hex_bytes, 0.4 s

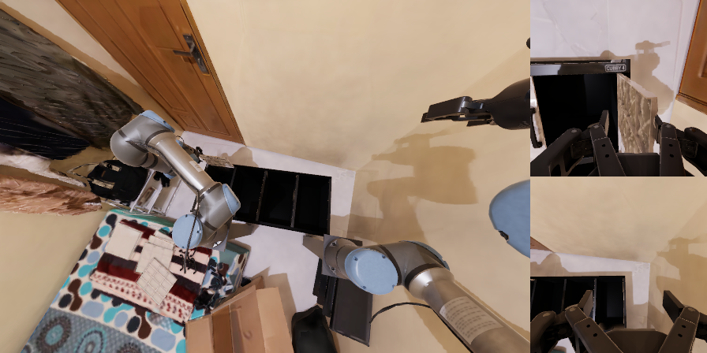R 391 322 238, 8 87 48, 98 1 -18, 88. L -645 1091 565, 3 98 18, 18 -18 97, 53. Camera 1598, -9 94 33, 100 10 0

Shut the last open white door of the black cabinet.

8008008008008008000007FF6D480D76580F805677
